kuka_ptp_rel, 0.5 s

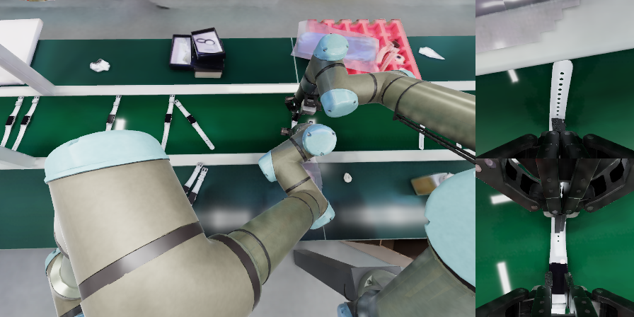R joints 96 -57 93 -126 -91 18, 631 -182 27, 0 0 -100, 20 98 0, 16. L joints 28 -48 93 -156 -68 -45, 558 -165 15, 49 -10 -86, 20 98 0, 0. Camera 222 71 710, 32 -2 -95, -3 -100 1

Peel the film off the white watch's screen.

R: PTP_REL {A1 -0.07, A2 0.25, A3 0.28, A4 -0.53, A5 0.00, A6 -0.07}
R: GRIP(16.3)
